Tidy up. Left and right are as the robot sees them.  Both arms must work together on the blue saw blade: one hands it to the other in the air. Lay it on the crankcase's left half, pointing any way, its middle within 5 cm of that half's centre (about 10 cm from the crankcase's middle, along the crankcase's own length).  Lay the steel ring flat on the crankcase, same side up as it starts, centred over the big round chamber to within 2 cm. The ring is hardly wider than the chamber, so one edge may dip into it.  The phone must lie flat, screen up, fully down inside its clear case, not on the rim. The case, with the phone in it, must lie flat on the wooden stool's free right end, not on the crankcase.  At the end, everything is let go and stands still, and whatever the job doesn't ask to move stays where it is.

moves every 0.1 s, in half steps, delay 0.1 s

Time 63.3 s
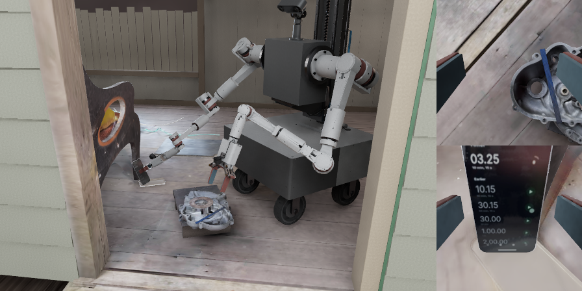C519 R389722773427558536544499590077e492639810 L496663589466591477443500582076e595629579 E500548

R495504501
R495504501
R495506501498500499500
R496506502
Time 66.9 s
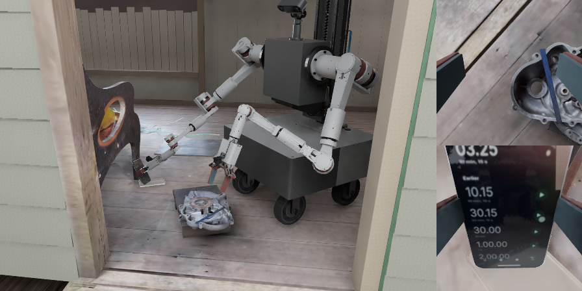C519 R385726774429560535544500590073e490638808 L496663589466591477443500582076e595629579 E500548

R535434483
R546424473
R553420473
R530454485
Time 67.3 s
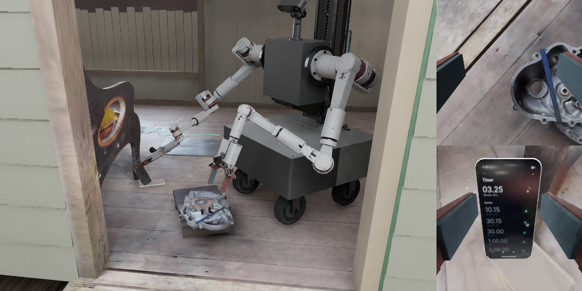C519 R393710770428560536544499590057e490638814 L496663589466591477443500582076e595629579 E500548

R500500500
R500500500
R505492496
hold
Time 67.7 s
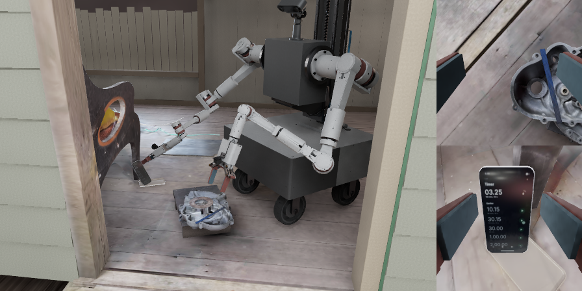C519 R395706769428560536544500590057e491637816 L496663589466591477443500582076e595629579 E500548

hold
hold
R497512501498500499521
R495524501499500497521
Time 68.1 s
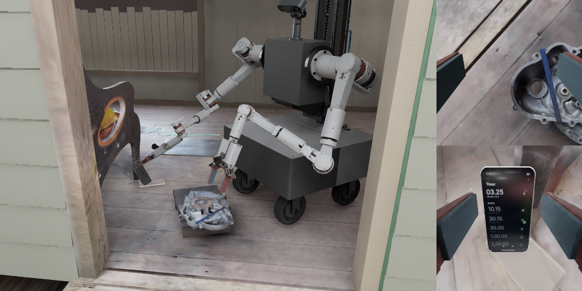C519 R395706769428560535544500590060e491637816 L496663589466591477443500582076e595629579 E500548

R494526503500500496513
R495526501498500496500
R494526503498500496500
R495526504
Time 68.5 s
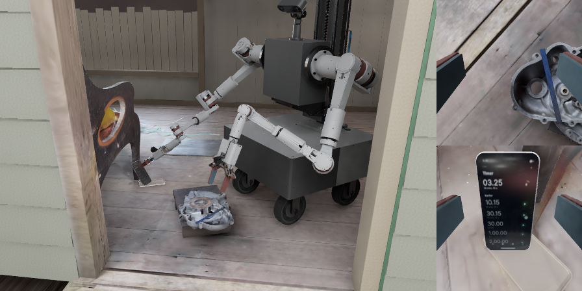C519 R393712770430562535544500590077e491638815 L496663589466591477443500582076e595629579 E500548

R496522502499502497500
R497520501
R493516500499500497500
R492514502
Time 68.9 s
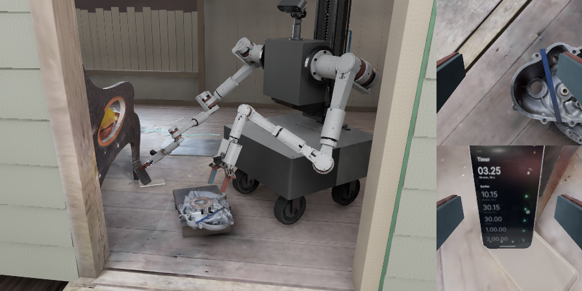C519 R392717770431564535544499590077e491638813 L496663589466591477443500582076e595629579 E500548

R493514505
R495514504498500499500
R494510503
R494510503
